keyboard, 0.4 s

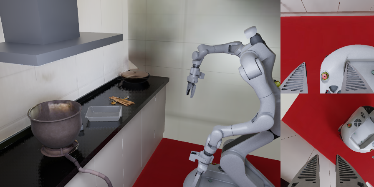R 421 736 1986, -16 99 -6, 36 0 -93, 54. L 364 1117 1358, -25 97 9, 38 1 93, 119. Base. Camera 832, 0 34 94, 100 0 0

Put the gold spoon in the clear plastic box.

R> x1 B 20 0 0.6
